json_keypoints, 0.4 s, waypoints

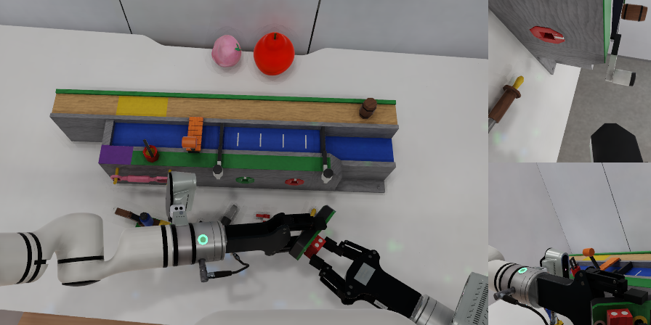R 228 -72 147, 53 83 -18, 77 -56 -31, 32. L 261 -51 141, 19 -95 -23, 29 -17 94, 45. Camera 112 40 771, 38 2 -93, 6 -100 0
{"right": {"points": [165.1, -171.3, 169.3, 208.3, -57.2, 155.5, 248.0, -85.8, 139.3]}, "left": {"points": [238.2, 63.2, 169.3, 270.8, -56.7, 171.6, 252.1, -45.6, 110.8]}}

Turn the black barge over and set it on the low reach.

{"right": {"points": [169.4, -163.0, 168.7, 221.1, -55.0, 151.6, 243.8, -71.3, 142.4]}, "left": {"points": [238.6, 63.1, 169.3, 269.3, -55.6, 165.3, 254.5, -46.8, 117.2]}}
